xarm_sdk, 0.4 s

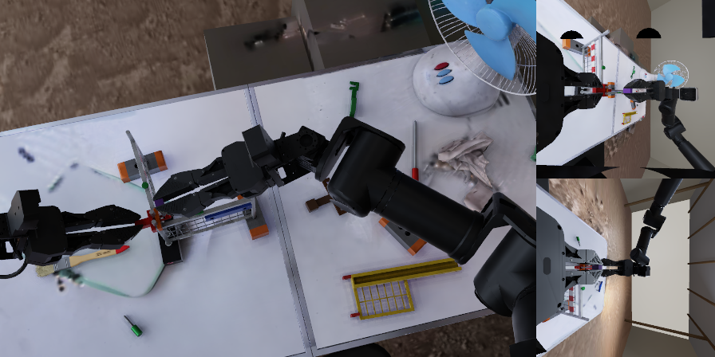R 460 92 234, 1 97 -25, 100 -1 0, 12. L 462 160 175, -2 -86 -51, -100 2 1, 13. Camera 150 21 1112, 32 -11 -94, -33 -94 0
right.set_servo_cartesian([460.4, 91.8, 234.0, 179.1, -75.6, 90.2])
right.set_gripper_position(94)
left.set_servo_cartesian([461.9, 159.7, 174.5, 179.3, -59.3, -90.3])
left.set_gripper_position(101)

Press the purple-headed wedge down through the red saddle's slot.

right.set_servo_cartesian([460.2, 94.3, 231.5, 179.0, -76.7, 90.0])
right.set_gripper_position(0)
left.set_servo_cartesian([461.8, 159.5, 174.7, 179.3, -59.5, -90.4])
left.set_gripper_position(0)
